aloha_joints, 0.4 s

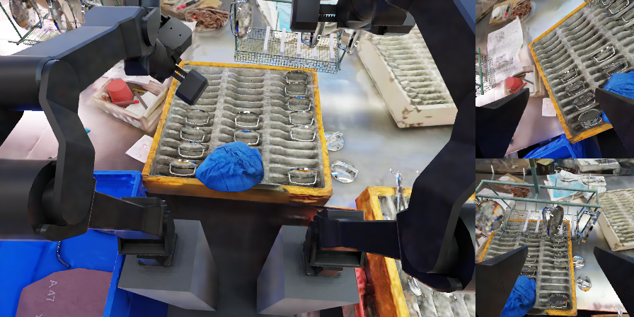R joints 1 71 75 -45 1 1, 355 -157 478, 75 -1 -66, 0 -100 0, 86. L joints 2 74 55 -33 1 35, 346 171 351, 61 1 -79, -43 -84 -34, 86. Camera -118 -1 737, 54 3 -84, 6 -100 1
[0.037, 1.297, 0.952, -0.568, 0.021, 0.615, 1.00, 0.015, 1.238, 1.305, -0.790, 0.018, 0.011, 1.00]

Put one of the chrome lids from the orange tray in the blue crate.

[0.050, 1.360, 0.720, -0.414, 0.018, 1.065, 1.00, 0.015, 1.238, 1.305, -0.790, 0.018, 0.011, 1.00]
